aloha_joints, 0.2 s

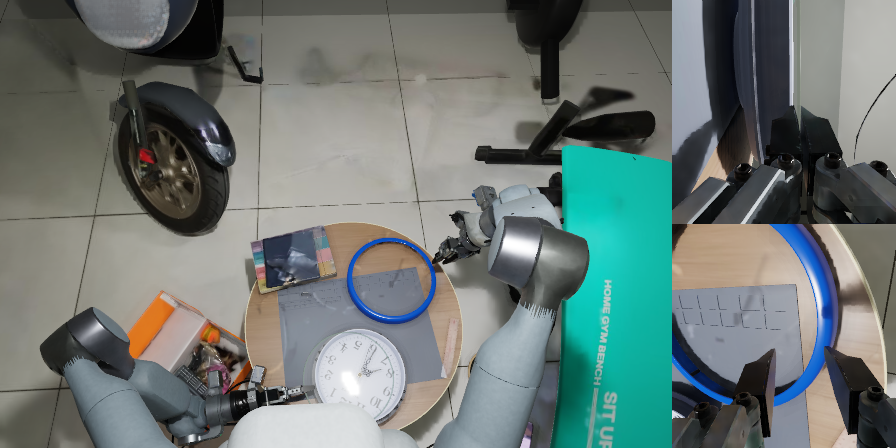R joints -119 -73 15 78 146 -35 -48, 493 -316 108, -3 37 -93, 8 -92 -37, 32. L joints 171 50 -45 -101 -146 -21 74, 203 27 51, 18 -98 0, 0 0 100, 2. Camera 67 -29 1213, 44 -2 -90, -4 -100 0
[2.992, 0.868, -0.793, -1.759, -2.551, -0.367, 1.292, 0.02, -2.079, -1.274, 0.254, 1.360, 2.542, -0.608, -0.846, 0.32]

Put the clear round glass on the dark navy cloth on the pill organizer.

[2.968, 0.860, -0.782, -1.784, -2.545, -0.370, 1.289, 0.00, -2.079, -1.274, 0.254, 1.360, 2.542, -0.608, -0.846, 0.33]
